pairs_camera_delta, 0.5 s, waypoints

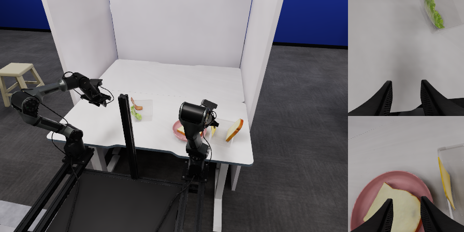R 159 15 1266, 6 0 100, 91 40 -5, 31. L -394 -65 1257, 17 45 88, 97 6 -22, 32. Camera 912, 0 -81 -59

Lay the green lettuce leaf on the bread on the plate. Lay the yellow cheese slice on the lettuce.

R: position x=+45 y=-18 z=+33 rotation rx=-33.6 ry=+12.9 rz=-15.2 grip=-1 | L: position x=+81 y=-9 z=+106 rotation rx=-5.5 ry=-8.3 rz=-7.9 grip=-1
